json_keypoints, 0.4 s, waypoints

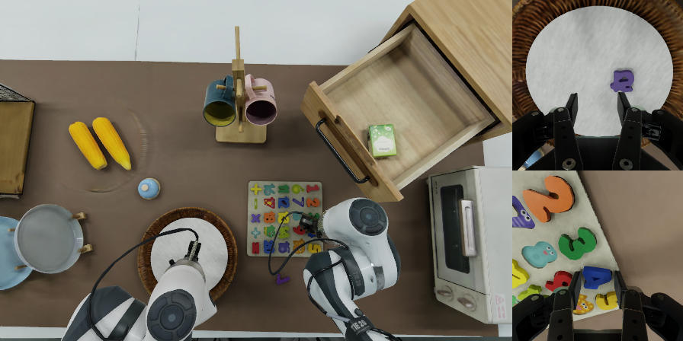R 419 -191 20, -16 8 -98, -41 -91 0, 42. L 345 160 90, 5 16 -99, -97 26 -1, 47. Camera 481 -15 859, 15 0 -99, 1 -100 0
{"right": {"points": [438.7, -200.0, 138.6, 432.2, -162.7, 20.6, 406.6, -218.9, 20.4]}, "left": {"points": [339.6, 141.5, 208.8, 312.8, 169.0, 90.3, 377.8, 151.7, 90.6]}}

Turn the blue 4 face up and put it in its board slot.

{"right": {"points": [435.7, -198.9, 151.1, 430.4, -163.5, 32.7, 405.5, -218.4, 32.7]}, "left": {"points": [339.6, 141.5, 209.0, 312.4, 169.2, 90.5, 378.1, 151.7, 90.8]}}
